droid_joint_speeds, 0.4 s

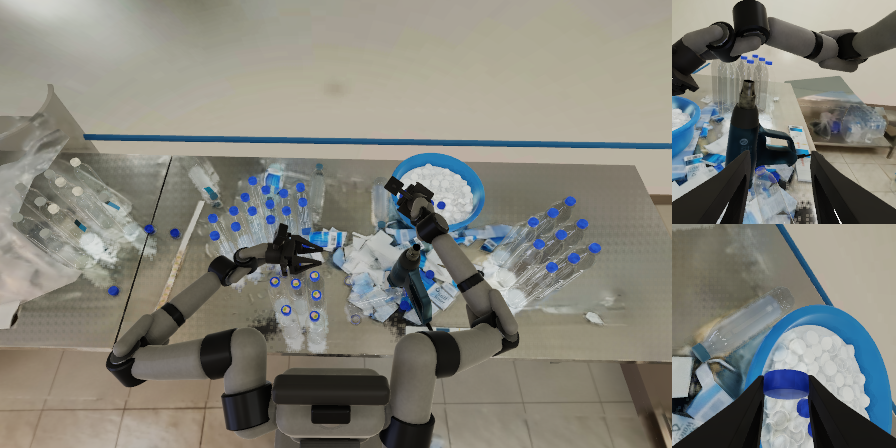R joints -34 50 -24 -111 8 46 -29, 614 -225 225, 73 19 -66, 63 -56 53, 28. L joints -19 73 -30 -129 66 -6 -59, 368 37 292, -7 -100 4, -99 8 12, 39. Camera -90 3 1229, 51 -1 -86, 1 -100 2

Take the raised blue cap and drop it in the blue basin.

[-0.16, -0.05, -0.10, 0.47, -0.24, -0.09, -0.30, 0.81, -0.03, 0.02, -0.04, 0.00, 0.00, -0.03, 0.03, 0.56]
